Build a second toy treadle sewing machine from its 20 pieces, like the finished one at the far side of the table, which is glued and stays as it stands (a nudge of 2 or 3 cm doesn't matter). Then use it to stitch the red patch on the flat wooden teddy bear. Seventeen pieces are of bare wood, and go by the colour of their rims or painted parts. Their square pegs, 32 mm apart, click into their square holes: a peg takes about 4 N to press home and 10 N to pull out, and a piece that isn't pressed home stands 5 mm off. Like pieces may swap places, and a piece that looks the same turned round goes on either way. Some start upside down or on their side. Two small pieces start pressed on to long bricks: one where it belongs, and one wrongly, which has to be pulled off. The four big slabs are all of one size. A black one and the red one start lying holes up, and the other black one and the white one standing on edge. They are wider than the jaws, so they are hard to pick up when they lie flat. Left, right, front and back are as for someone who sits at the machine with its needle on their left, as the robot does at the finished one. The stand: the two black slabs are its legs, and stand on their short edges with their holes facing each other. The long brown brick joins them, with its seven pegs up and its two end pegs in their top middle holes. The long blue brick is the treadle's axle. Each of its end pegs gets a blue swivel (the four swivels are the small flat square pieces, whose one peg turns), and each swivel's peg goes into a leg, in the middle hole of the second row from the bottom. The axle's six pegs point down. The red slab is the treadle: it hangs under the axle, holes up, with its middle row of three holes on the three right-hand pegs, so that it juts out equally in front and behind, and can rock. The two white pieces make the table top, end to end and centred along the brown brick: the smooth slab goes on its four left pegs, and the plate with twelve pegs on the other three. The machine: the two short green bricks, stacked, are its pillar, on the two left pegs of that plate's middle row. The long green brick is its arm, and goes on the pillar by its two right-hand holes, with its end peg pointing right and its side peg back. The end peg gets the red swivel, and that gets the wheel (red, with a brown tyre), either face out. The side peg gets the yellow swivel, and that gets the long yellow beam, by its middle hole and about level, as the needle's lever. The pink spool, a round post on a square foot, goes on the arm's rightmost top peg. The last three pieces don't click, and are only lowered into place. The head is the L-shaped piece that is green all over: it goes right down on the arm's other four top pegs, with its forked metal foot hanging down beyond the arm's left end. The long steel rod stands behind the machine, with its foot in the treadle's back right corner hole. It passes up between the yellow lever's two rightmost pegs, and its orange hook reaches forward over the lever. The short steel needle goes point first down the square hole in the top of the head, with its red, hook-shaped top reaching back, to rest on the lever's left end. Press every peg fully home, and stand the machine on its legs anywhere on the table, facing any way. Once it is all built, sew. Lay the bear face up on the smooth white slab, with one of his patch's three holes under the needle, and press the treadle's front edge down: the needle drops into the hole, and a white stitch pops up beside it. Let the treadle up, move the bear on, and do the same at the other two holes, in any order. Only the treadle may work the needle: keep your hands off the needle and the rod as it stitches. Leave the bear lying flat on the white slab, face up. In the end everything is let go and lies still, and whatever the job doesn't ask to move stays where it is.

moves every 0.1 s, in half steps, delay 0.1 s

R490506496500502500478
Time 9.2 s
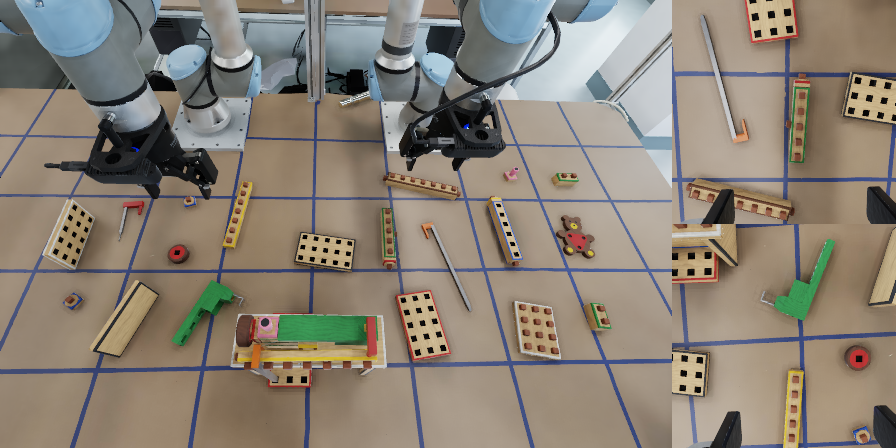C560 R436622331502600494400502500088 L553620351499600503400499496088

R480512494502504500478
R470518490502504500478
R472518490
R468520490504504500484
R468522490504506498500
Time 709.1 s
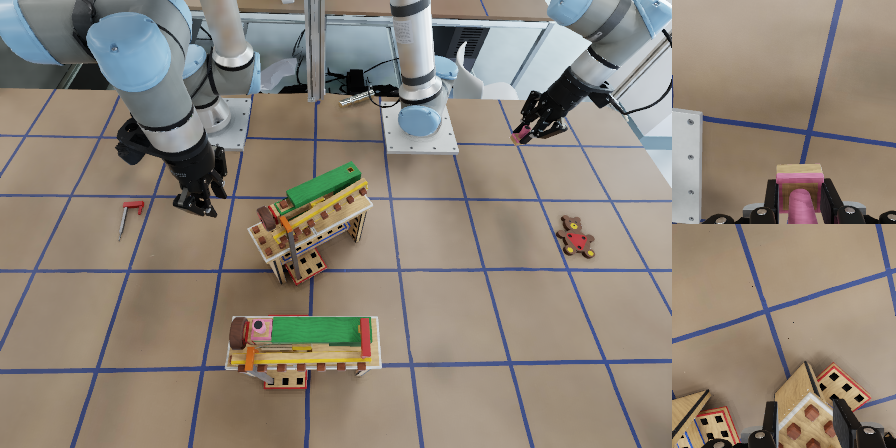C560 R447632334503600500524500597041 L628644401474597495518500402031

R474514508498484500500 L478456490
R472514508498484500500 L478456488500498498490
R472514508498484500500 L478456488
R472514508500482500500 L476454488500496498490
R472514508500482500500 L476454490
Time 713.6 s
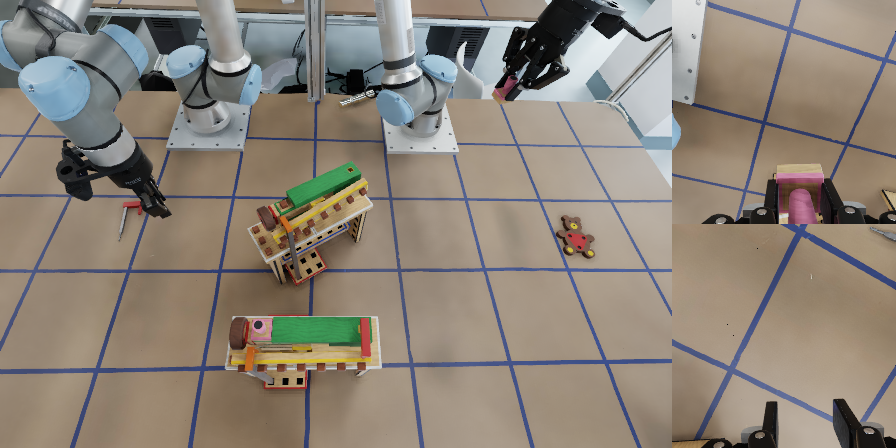C560 R411652345503600502448500585041 L589600384475596492531500405031

R472512508500484500500 L458496482
R472512508500484500500 L458498482
R472512508500484500500 L458498480
R472514508500484500500 L456498480500498500490
R472514508500484500500 L456498478
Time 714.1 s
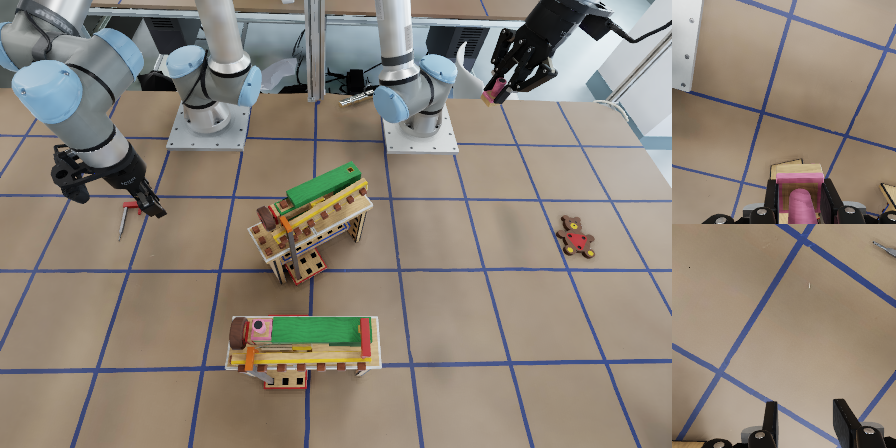C560 R407653346503600502441500581041 L583600382475596492532500405031

R472514508500482500500 L454498478500496500490
R472514508498482500500 L454498478
R472514508498482500500 L454498480
R474514508498484502500 L458498480
R474514508500484502500 L458498480498496498490
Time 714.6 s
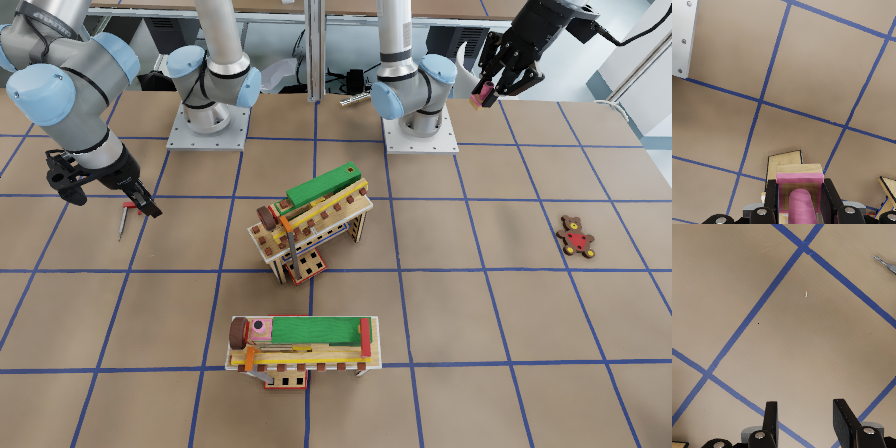C560 R402656347503600502433501575041 L575599379475596492533500406031

R474514508500484500500 L458498480
R472514508500484500500 L456498480
R472514508500484500500 L456500480
R472514508500482500500 L456500480500496500490
R472514508500482500500 L456500480
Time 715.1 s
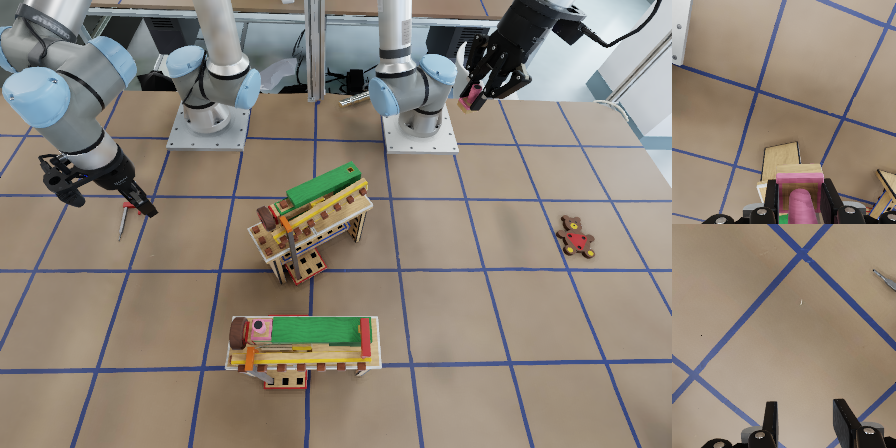C560 R399658348503600502428500569041 L569599376476597490535499406031

R472514508500482500500 L456500480
R474514506500484500500 L458498480
R474514506500484500500 L458498480
R474516508500484500500 L458498480500498500490
R472516508500484500500 L456498480
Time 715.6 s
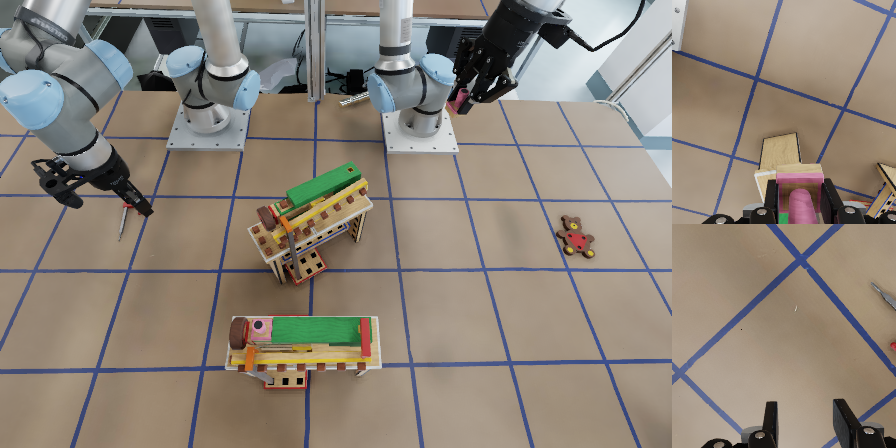C560 R395660349502600502422501563041 L563599373476597490536500407031

R472516508500484500500 L456498480500496500490
R472516508500482500500 L456498480
R472516508500482500500 L456498480
R472516508500482500500 L456498480
R472516508500484500500 L458498480500496500490
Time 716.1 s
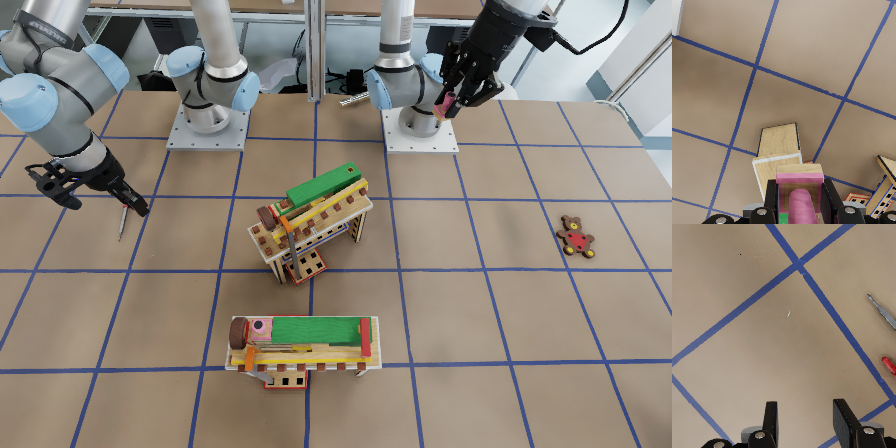C560 R390662350502600502416501555041 L555599370476596490537500407031

R472516508500484500500 L458500480
R472516508500484500500 L458500480
R472516508500484500500 L456500480
R472516508500484500500 L456498480498496500490
R472516508500482500500 L456498478
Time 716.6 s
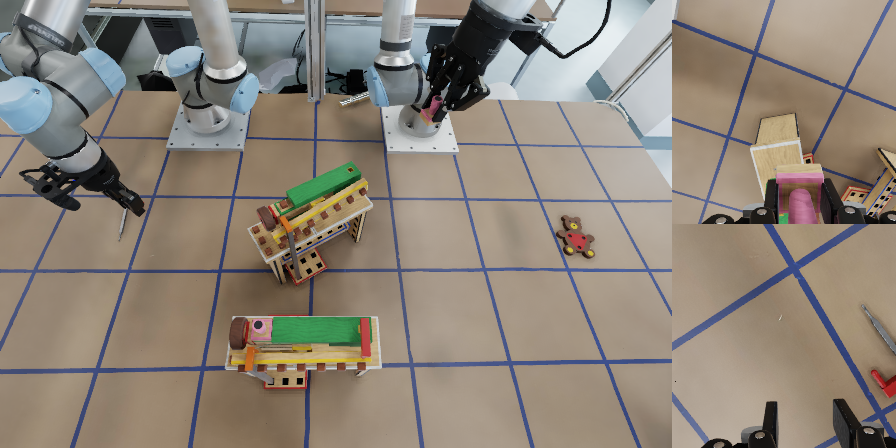C560 R386664352502600502412501547041 L549599367476596490539500408031

R472516508500482500500 L456498478
R472516508500482500500 L456498478
R474514508500484500500 L458498480
R474516508500484500500 L458498480500498500490
R474516508500484502500 L458498480
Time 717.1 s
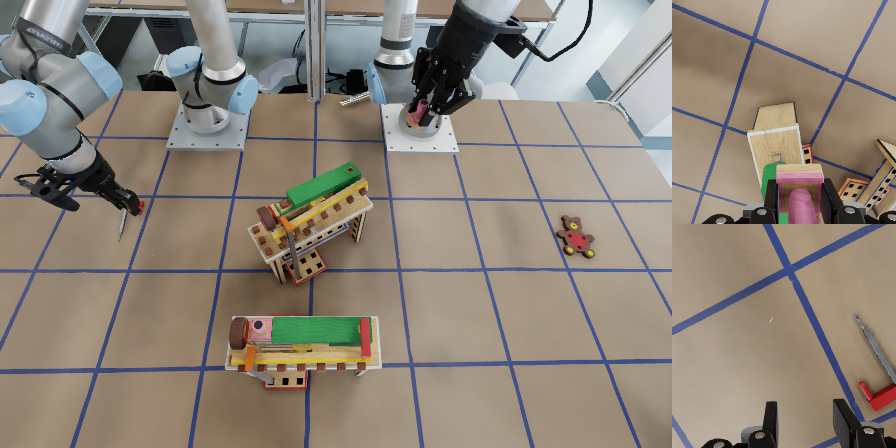C560 R382667353502600502408501539041 L542599364476596489540500408031

R472516508500484502500 L456498480500496500490
R472516508500484500500 L456498480
R472516508500482500500 L456498478
R472516508500482500500 L456498478
R472516508500482500500 L454498478500496498490
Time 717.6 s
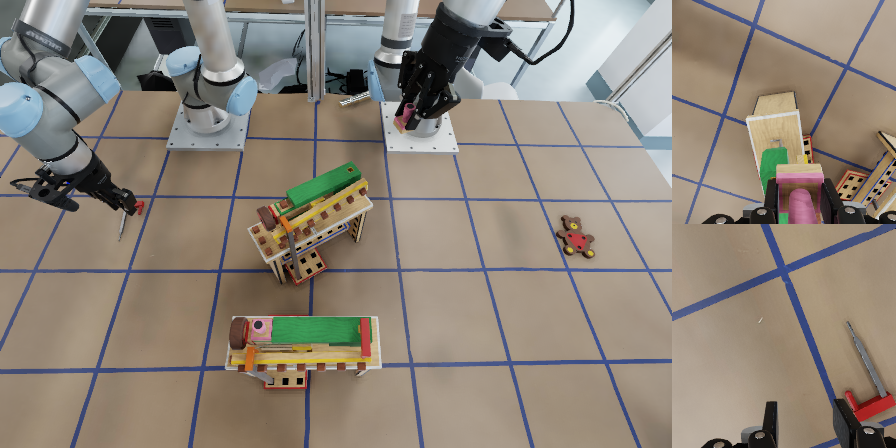C560 R378669354501600503405501531041 L536599361476596489541500409031

R474514508500484500500 L458500480
R474514508500484500500 L458500480
R474516508502484500500 L458500480
R472516508502484500500 L456498480500496500490
R472516508500482500500 L456498480
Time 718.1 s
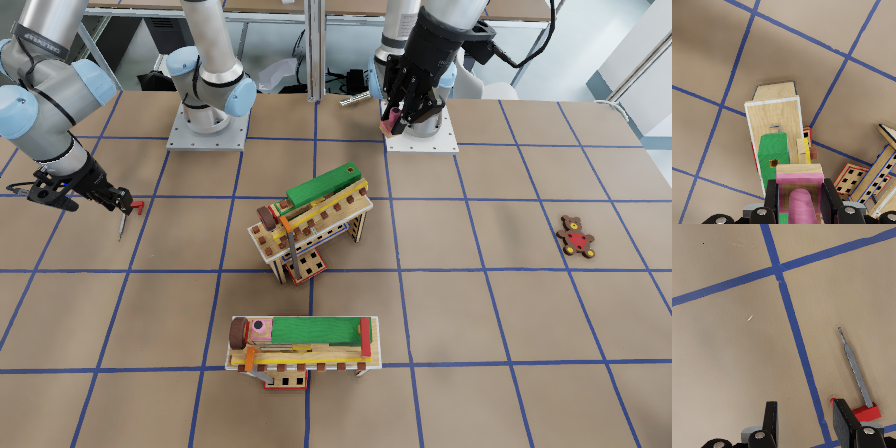C560 R374671355501600503403501523041 L529599359476597489543500410031

R472516508500482500500 L454498478
R472516508500482500500 L454498478
R472516508500482500500 L454498478498498500490
R474516508500484500500 L458498480
R474516508500484500500 L458498480498496500490
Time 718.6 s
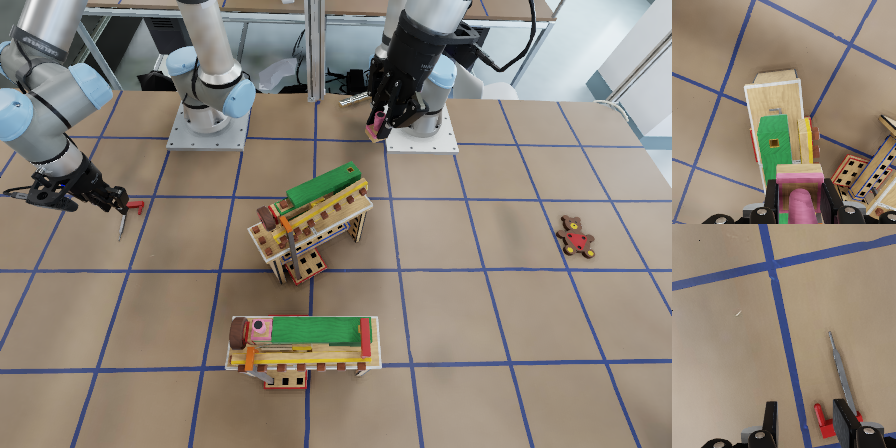C560 R370673356501600503401501514041 L522599356476596489544500410031

R474516508500484500500 L458498480
R474518508500484500500 L456498480
R472518508500484500500 L456498478
R472518508500484500500 L456500478500496500490
R472518508500482500500 L456500478
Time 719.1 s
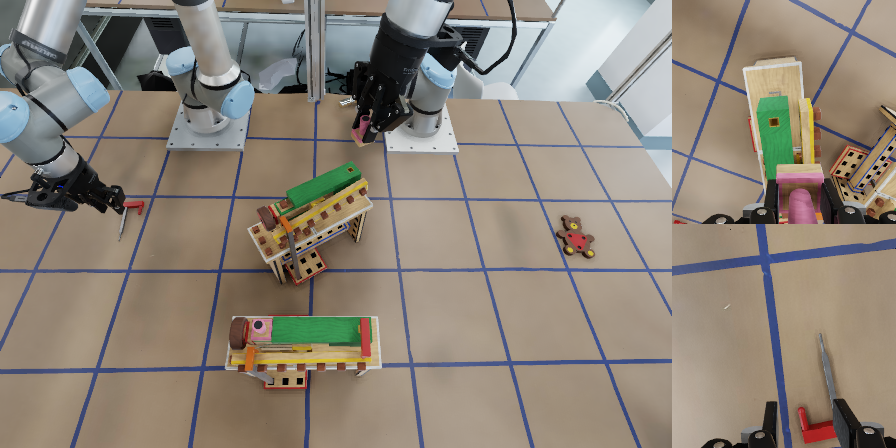C560 R366676357501600503400501505041 L516599353476596488545500411031

R472518508500482500500 L454500478
R474518508500484500500 L458498480
R478520506500486500500 L458498480
R480524506500488500500 L458500480500496500490
R482528506500488500500 L456500480
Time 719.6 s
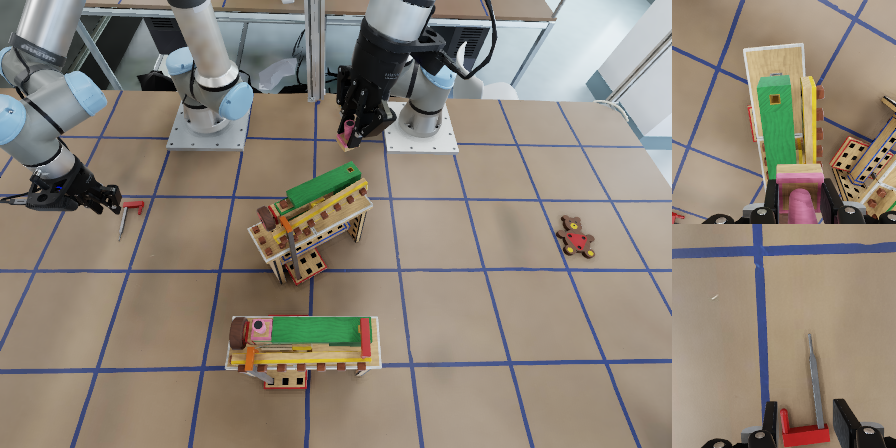C560 R362678358501600503400501497041 L509599350476596488547500411031

R482532506500488500500 L456500478
R482532506500488500500 L454500478
R482534506500488500500 L454502478
R484534506502490500500 L454502478500496500490
R484532506502490500500 L458502480
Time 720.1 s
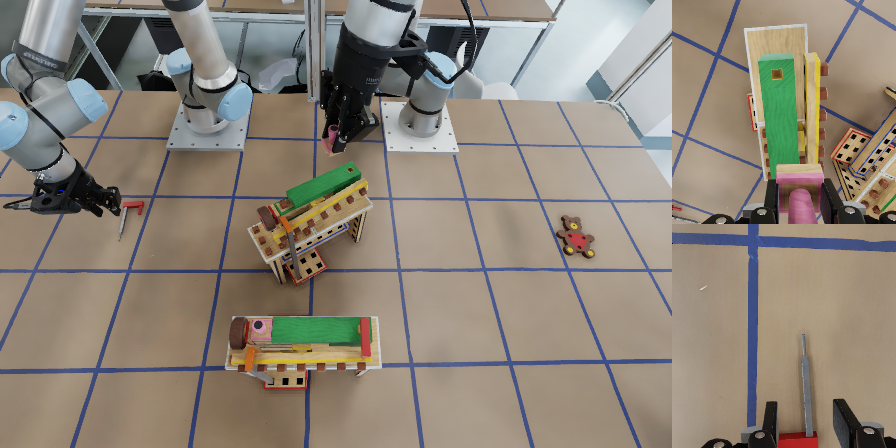C560 R360682359501600503400501491041 L503599347477596488548500412031

R488524504500492502500 L458504480
R492516504 L458508480
R496510502 L458512480
R498504502 L458514480498496500490
L458516480
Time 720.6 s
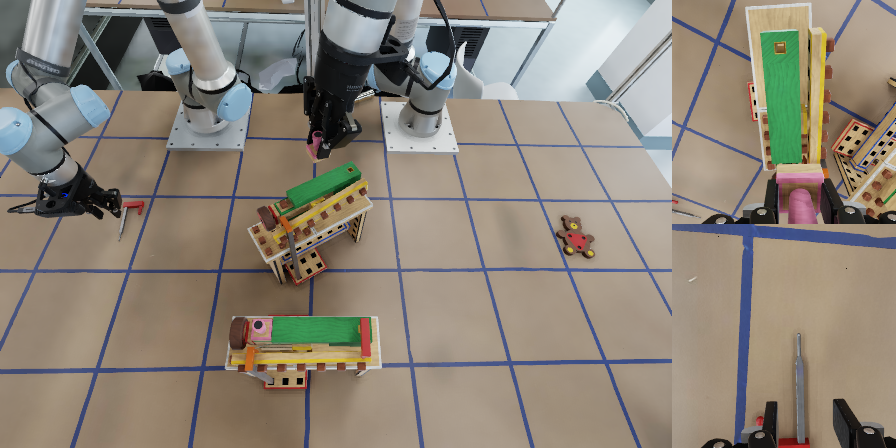C560 R358686359500600503401500487041 L496601344477596487549500413031

L458516480
L458516480
L460514480
L464520482500498500490
L468526484
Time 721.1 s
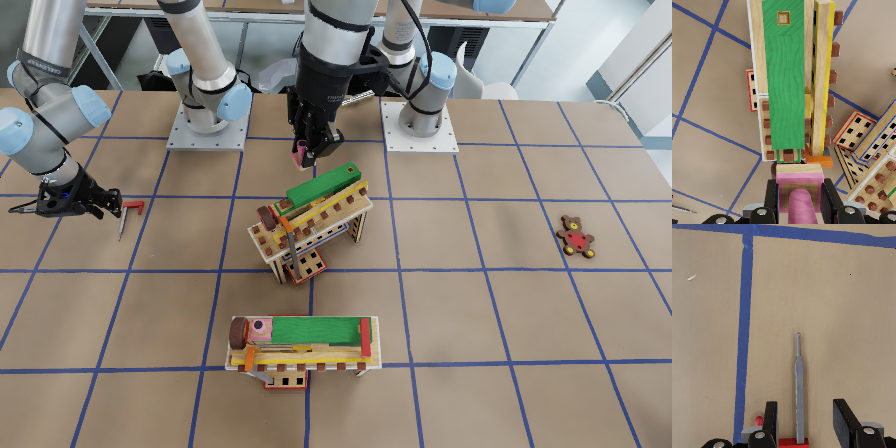C560 R358686360500600503401500487041 L490603342477596487550500414031

L470532486
L472536486500496500490
L472538486
L472540486
L474540488
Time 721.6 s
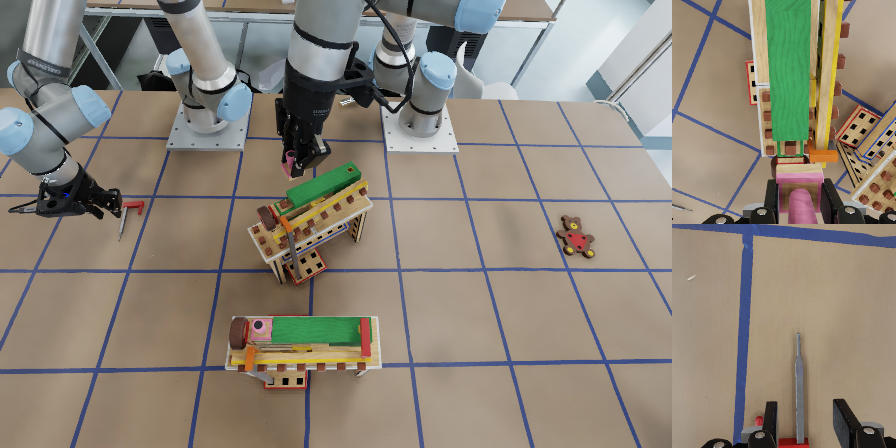C560 R358686360500600503401500487041 L485608339477596486552500414031

L476538488
L480538490
L484536492
L488534494
L492532496
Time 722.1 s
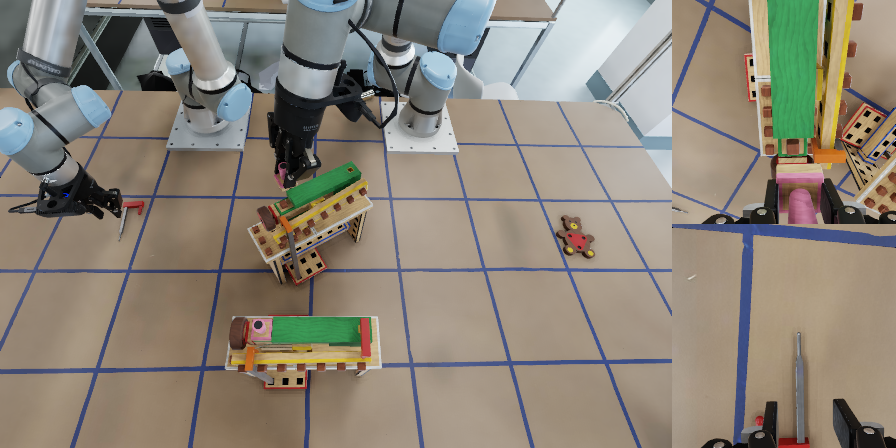C560 R358686360500600503401500487041 L482614338477596486552500415031

L494530496
L494528496
L496526498
L496524498
L496522498
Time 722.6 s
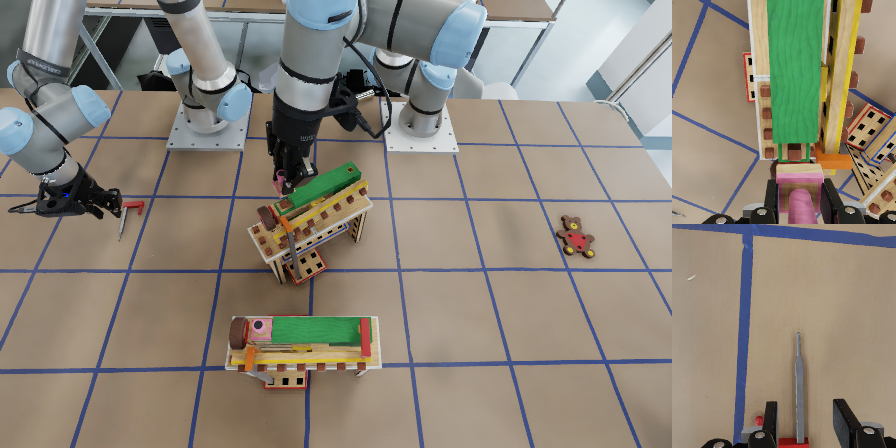C560 R358686360500600503401500487041 L481618338477596486552500415031

L496520498
L496518498
L498516498
L498514498
L498514498
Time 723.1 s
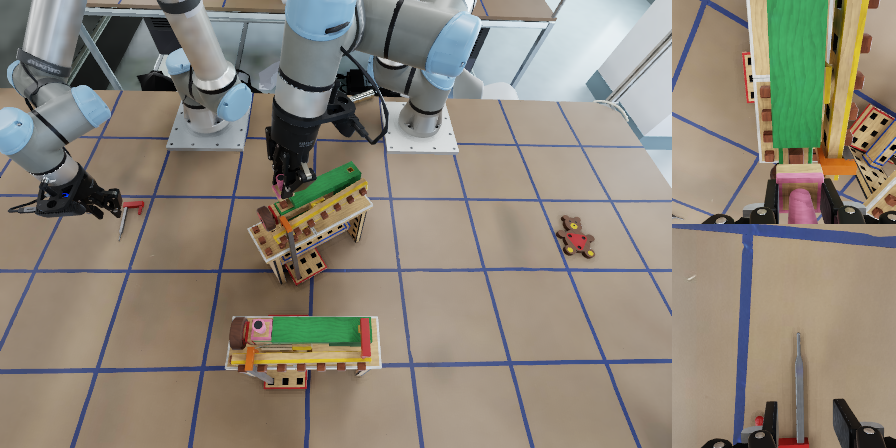C560 R358686360500600503401500487041 L481620337477596486552500415031

L498512498
L498512498
L498510498
L498510498
L500510498
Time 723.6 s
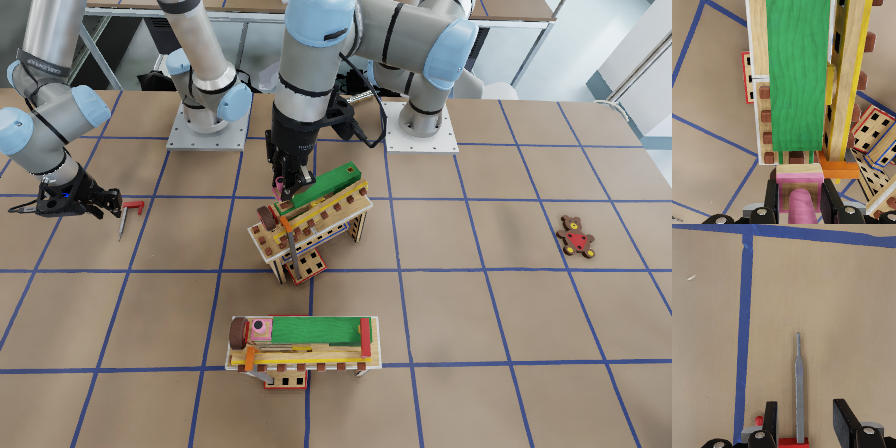C560 R358686360500600503401500487041 L480622337477596486552500415031

L500510498
L500510498
L498510498
L498510498
L498510498
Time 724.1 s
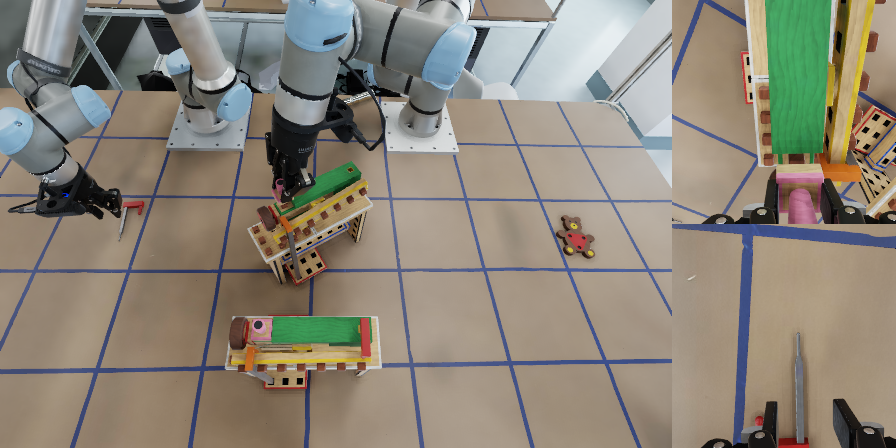C560 R358686360500600503401500487041 L480623337477596486552500415031

L498508500
L500506500
L500504500
hold
hold
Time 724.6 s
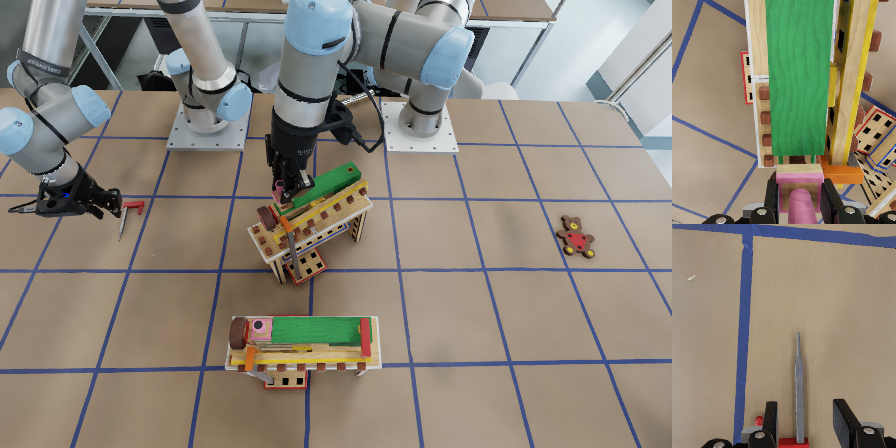C560 R358686360500600503401500487041 L480624337477596486552500415031

hold
L500504500
L500504498
L500506498
L500506500
L500504500
L500504500
L500504500
L500504500
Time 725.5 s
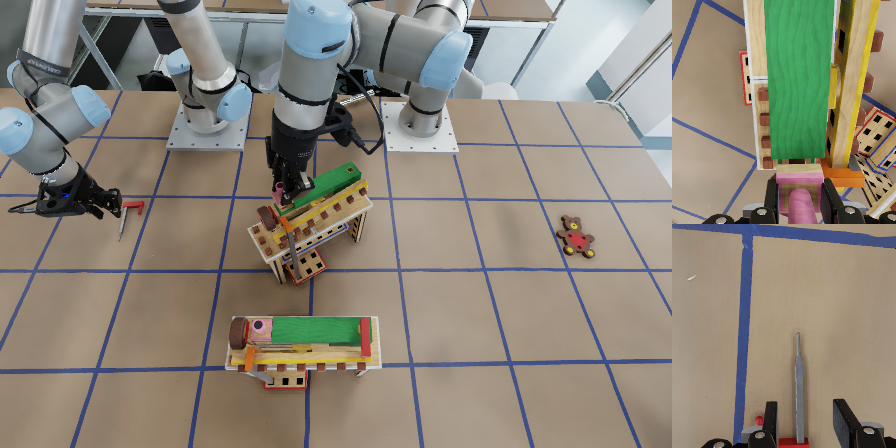C560 R358686360500600503401500487041 L480625337477596486552500415031

L500506500
L500506500
L500506500
L500506500
L500504500
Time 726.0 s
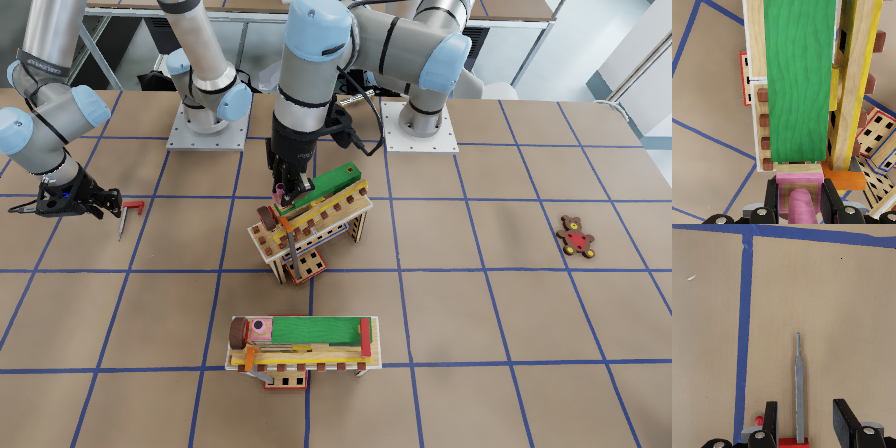C560 R358686360500600503401500487041 L480626337477596486552500415031

L500506500
L500506500
L500504500
hold
hold
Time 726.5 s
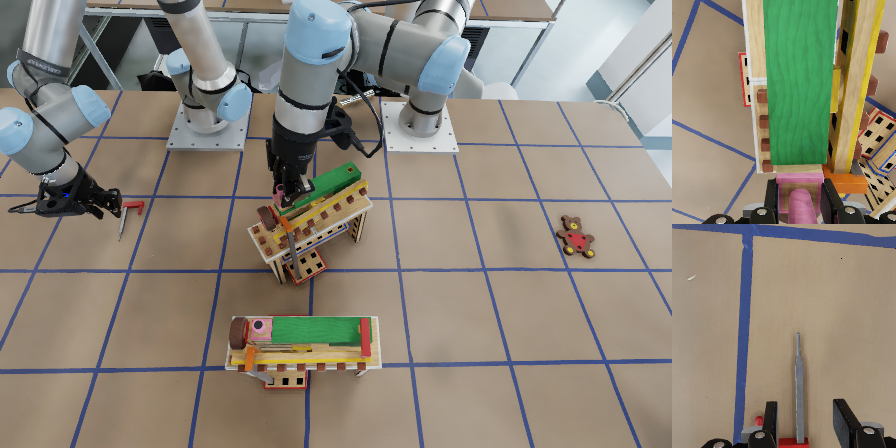C560 R358686360500600503401500487041 L480627337477596486552500415031

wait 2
L500502500
L500504500
L500506500
L500508500
L500506500
L500506500
L500506500
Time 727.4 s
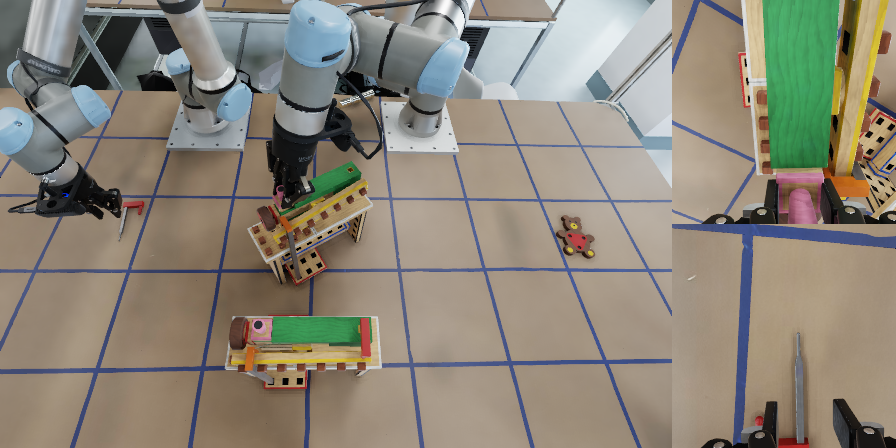C560 R358686360500600503401500487041 L480628337477596486552500415031

L500506500
L500506500
L500508500
L500506500
L500506500
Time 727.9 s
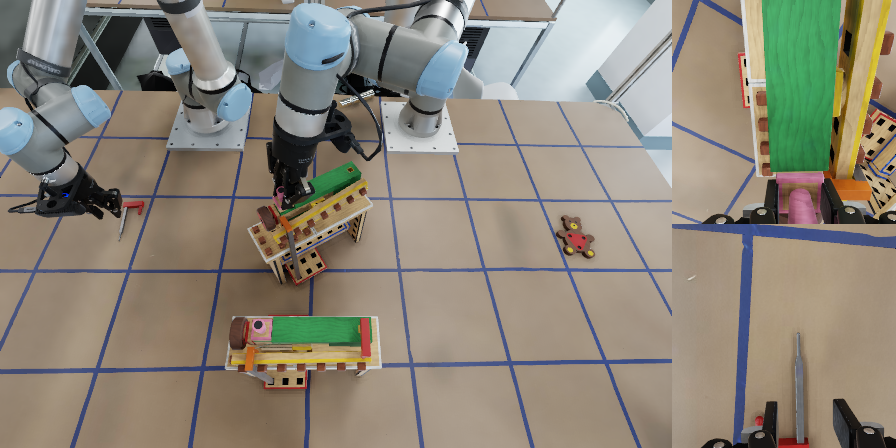C560 R358686360500600503401500487041 L480629337477596486552500415031

L500508500
L500508500
L500508500
L500508500
L500506500
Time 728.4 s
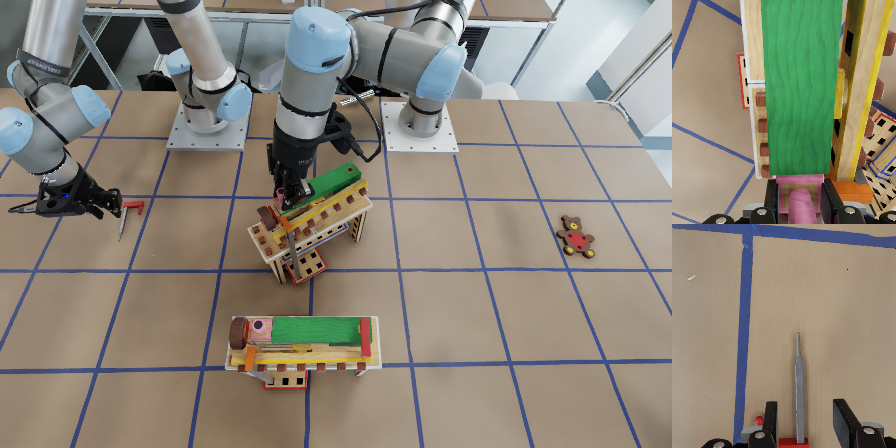C560 R358686360500600503401500487041 L480630337477596486552500415031

L500506500
hold
hold
hold
L502502500500498500528
L502502500500498500528
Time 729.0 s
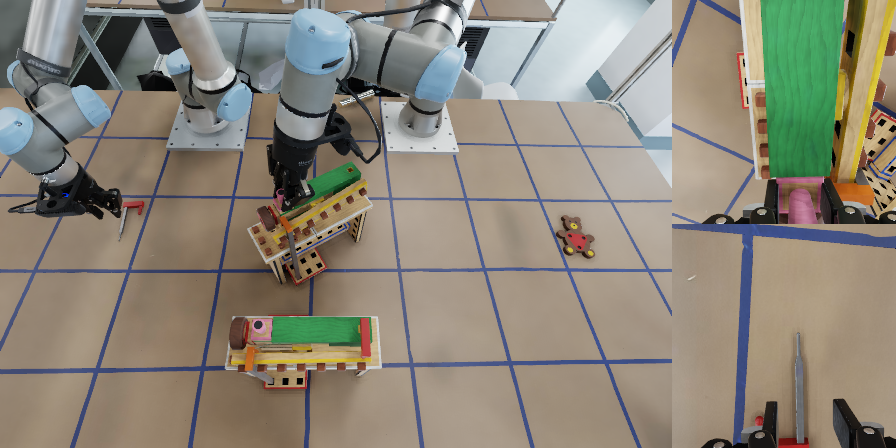C560 R358686360500600503401500487041 L480630337477596486552500415031

L502502500500498498528
L502502502500500498528
L500500500500500498524
L500500502500500500508
hold
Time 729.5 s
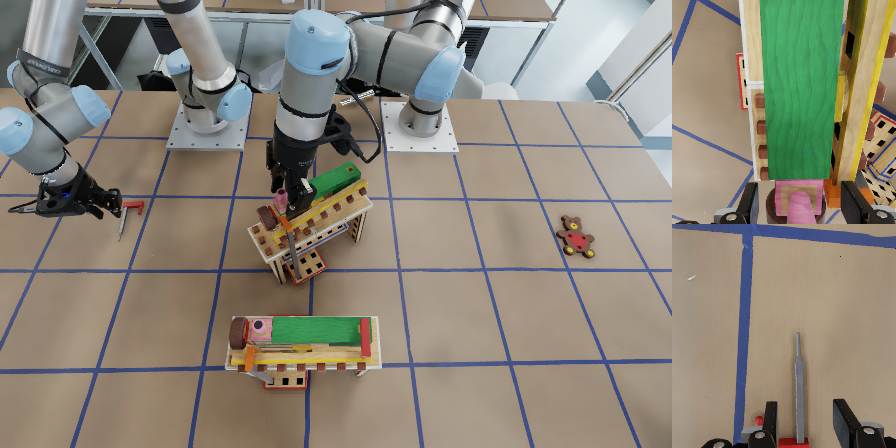C560 R358686360500600503401500487041 L480630337478596486553500415059

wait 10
R500512500502502500500
R498522500
R498530498
R498530498
R498530500
R498530500
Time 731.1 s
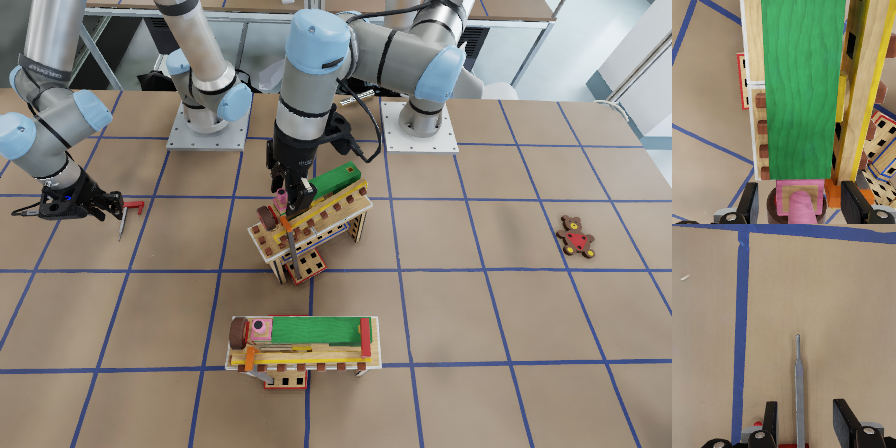C560 R358689360500600504401500488041 L480630337477596486553500415059

R500528500
R500526500
R500524500
R500522500
R500522500
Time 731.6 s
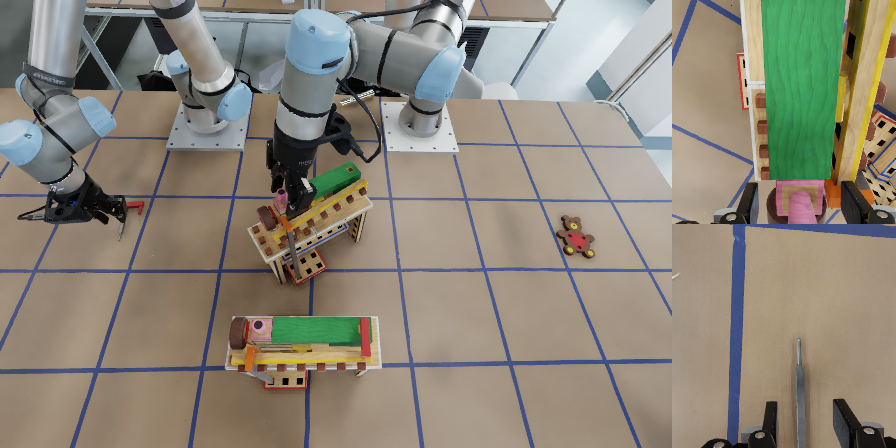C560 R358693360500600504401500488041 L480630337477596486553500415059

R500520500
R500518500
R500516502
R500514502
R500512502
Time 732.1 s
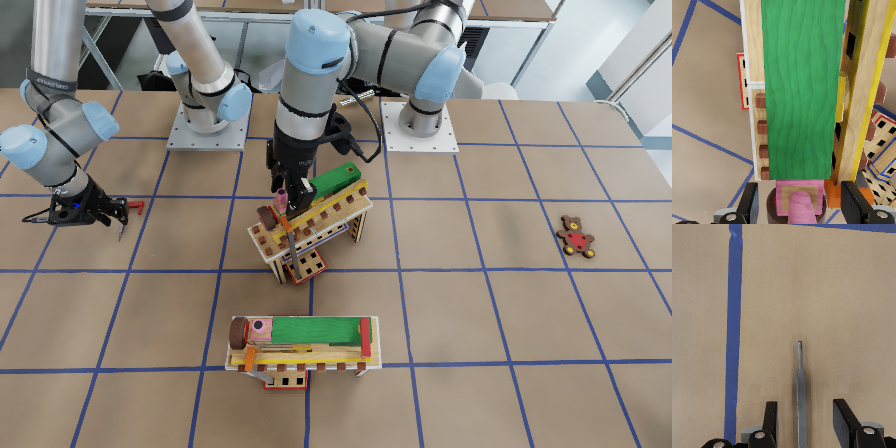C560 R358695360500600504401500488041 L480630337477596486553500415059

R500512500
R498510500
R498510500
R498510500
R500510500
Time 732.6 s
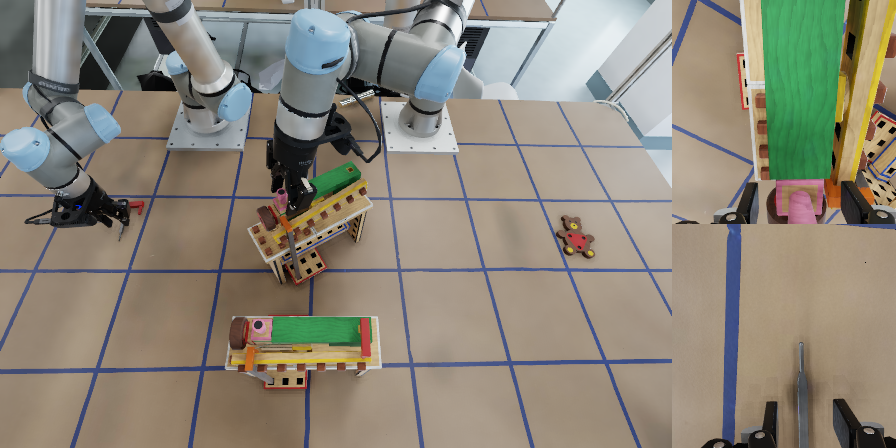C560 R358697360500600504401500488041 L480630337477596486553500415059

R500510500
R500510500
R500510500
R500508502
R500508502
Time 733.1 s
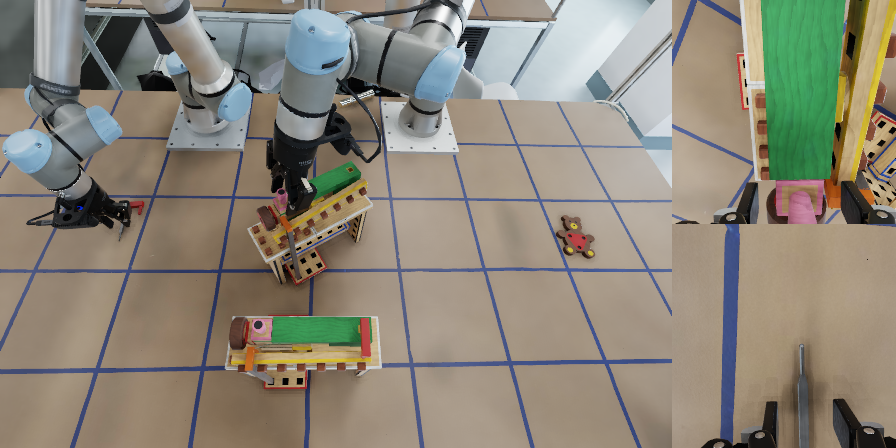C560 R358699360500600504401500488041 L480630337477596486553500415059

R500508502
R498508500
R498506500
R498504500
R498502500500500500460
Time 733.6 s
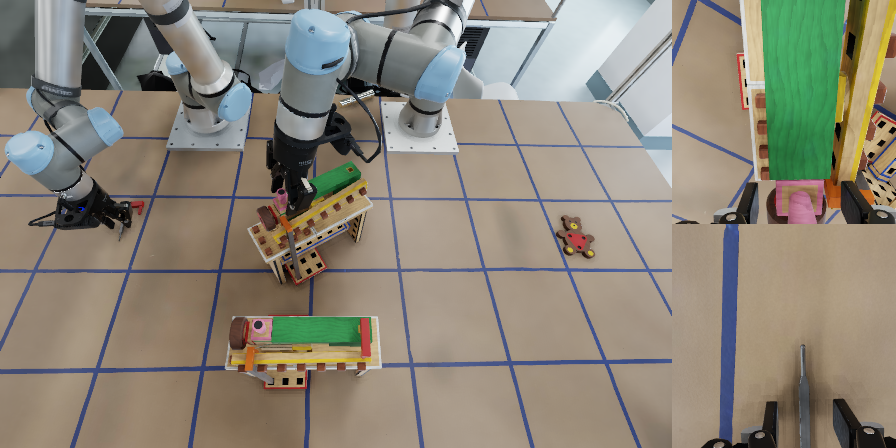C560 R358700360500600504401500488041 L480630337477596486553500415059

R498502500500500500460
R500502500500500500460
hold
R500500500500500500466
R500500500500500500481
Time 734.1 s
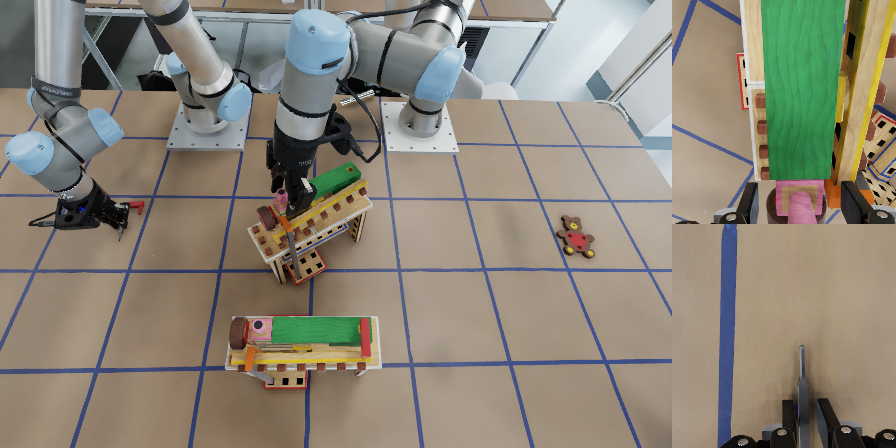C560 R357700360500600504401500488013 L480630337477596486553500415059

R500500500500500500493
R500500500500500500493
R500500500500500500493
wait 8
R500480500 L504482502
R500460500 L508464504
R512426498 L512430510
R524396494 L516398516
R528400494 L514408516500496502500
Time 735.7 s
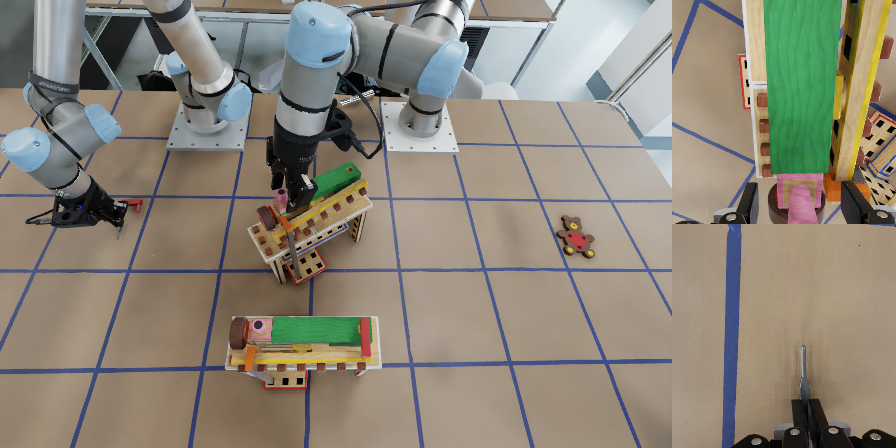C560 R358695360500600504401500488007 L481626338477596486553500415059

R530412494 L510426514502494504500
R528428494 L506450510502490506500
R526440494 L502466506502488506500
R524446494 L500474504502486506500
R524450494 L498478504502486506500
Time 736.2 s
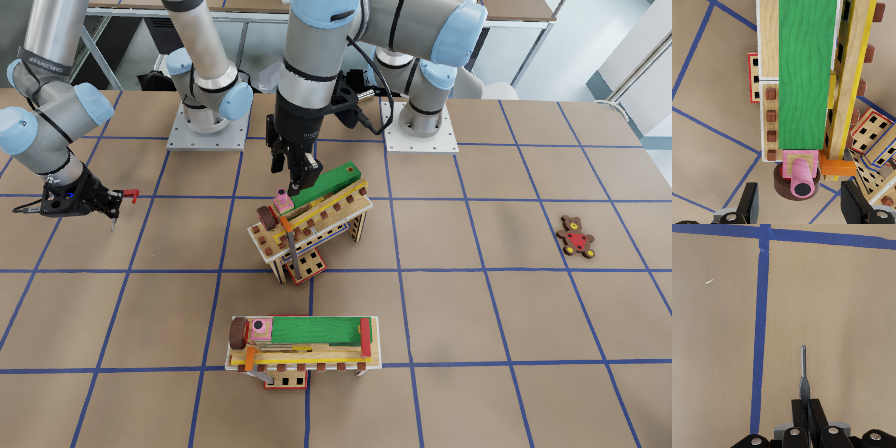C560 R362683359500600504401500488007 L482617339476596486556502417059

R522450494 L498480504502486508500
R520456494 L498482504502488508500
R520456494502504500493 L498484504504486508500
R522456494504506500493 L498486504504484508500
R522454496504510500493 L498486504504482508500
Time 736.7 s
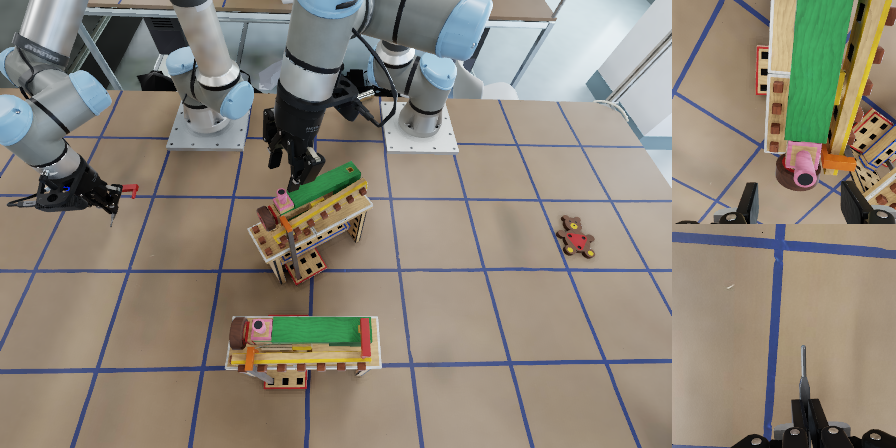C560 R365677359500600504401500489007 L481615340474595485561505421059

R522454496506512500493 L498486504504482510500
R522452496506512500493 L496486504504482510500
R524452496508512500493 L496486504504482510500
R518462496506510500493 L498488504502484508500
R518462496508512500493 L496488504502484508488
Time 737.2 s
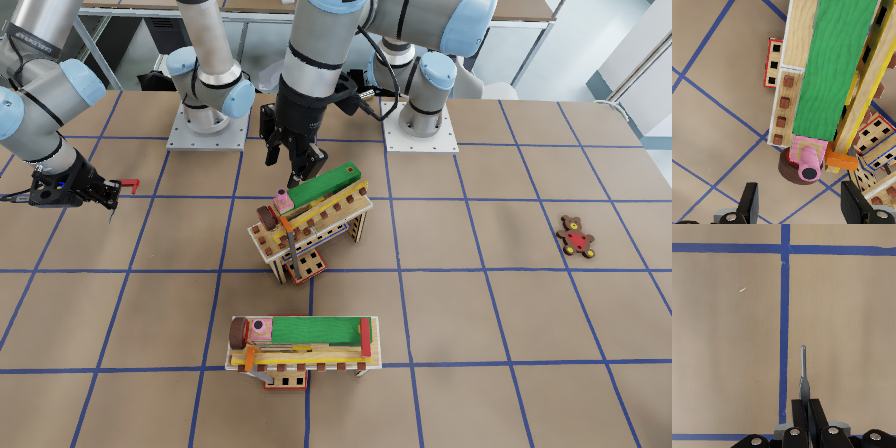C560 R368670358501600507400501494007 L481613340471594485567509427059

R520462496510514500493 L496488504502482510488
R520458496510516500493 L494488504504480510488
R522456496512518500493 L494488504504478512490
R524454496512520500493 L494488506504478512500
R520464496510516500493 L496490504504482510500
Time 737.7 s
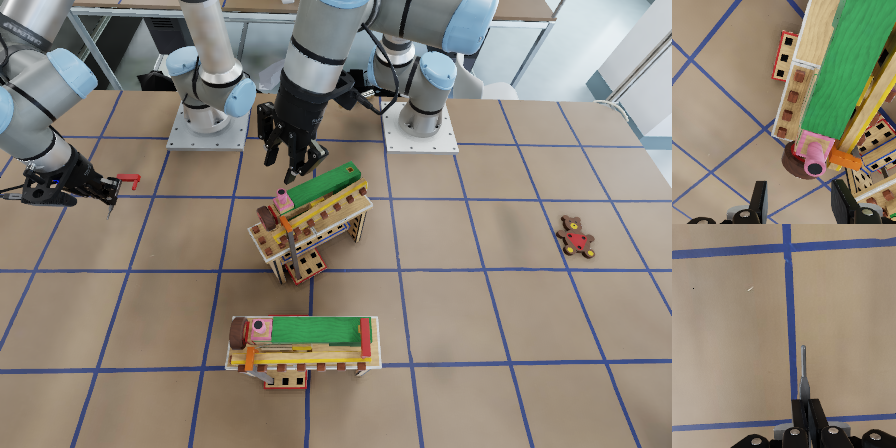C560 R372664358502599513400501503007 L479611341467593484574515435047

R520464496512518500493 L494490506504482510500
R522464496512518500493 L494490506504482510500
R524462496512518500493 L492490506504480510500
R526460496514520500493 L492490506504478512500
R528458496514520500493 L492490506504478512500
